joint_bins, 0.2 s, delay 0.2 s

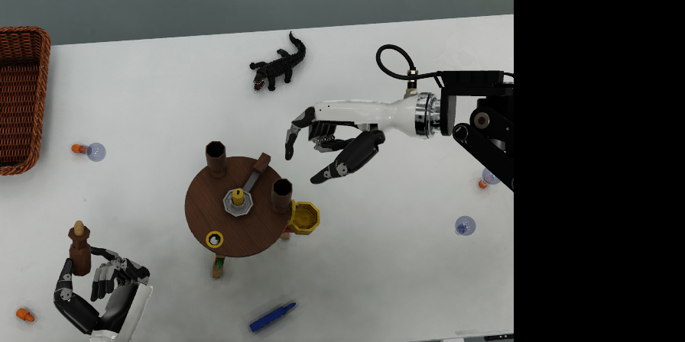R joints 60 -34 18 67 -65 32 23, 380 -74 236, -61 78 -13, 79 61 -4, 38, tips -66 115 168, -74 176 184, -68 118 134, -87 121 123, -107 124 112. L joints 29 15 -55 -105 -69 -20 9, 306 227 169, 83 56 4, 53 -76 -38, 24, tips 29 114 189, 31 175 200, 38 127 148, 59 132 142, 80 136 135. Camera 102 10 931, 37 -3 -93, -9 -100 0

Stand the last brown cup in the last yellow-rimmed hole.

128 128 128 128 128 128 128 119 128 128 128 128 128 128 128 128 128 128 128 128 128 128 128 121 133 125 140 169 109 131 0 128 128 128 128 128 128 128 128 128 128 128 128 128 128 128
